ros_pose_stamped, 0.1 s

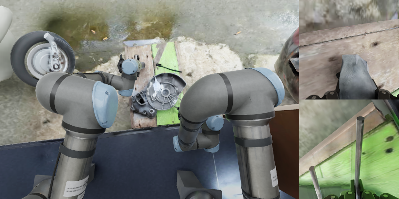R 417 -250 209, 23 41 -88, -87 49 1, 7. L 698 33 188, 35 -2 -94, 94 3 35, 46. Camera 342 -102 1192, 13 4 -99, 6 -100 -4
right_pose: {position: {x: 0.4173, y: -0.2503, z: 0.2090}, orientation: {x: -0.488, y: 0.839, z: 0.124, w: 0.207}}
right_gripper: {position: 0.0074}
left_pose: {position: {x: 0.6982, y: 0.0329, z: 0.1882}, orientation: {x: 0.686, y: 0.705, z: 0.119, w: 0.135}}
left_gripper: {position: 0.0457}

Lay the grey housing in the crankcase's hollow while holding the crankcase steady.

right_pose: {position: {x: 0.4174, y: -0.2504, z: 0.2093}, orientation: {x: -0.488, y: 0.839, z: 0.124, w: 0.207}}
right_gripper: {position: 0.0001}
left_pose: {position: {x: 0.6975, y: 0.0258, z: 0.2487}, orientation: {x: 0.685, y: 0.706, z: 0.118, w: 0.135}}
left_gripper: {position: 0.0055}
